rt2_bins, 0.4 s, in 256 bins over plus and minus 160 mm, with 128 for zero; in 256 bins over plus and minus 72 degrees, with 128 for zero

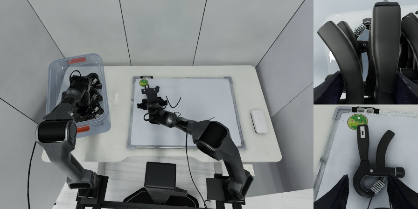R 397 57 105, 69 14 -71, 16 -99 -3, 46. L 327 381 122, -5 25 -97, 99 16 -1, 57. Camera -89 6 961, 47 2 -88, 3 -100 -1

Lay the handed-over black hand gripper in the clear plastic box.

0 128 128 128 128 128 128 136 128 129 128 128 128 128 215
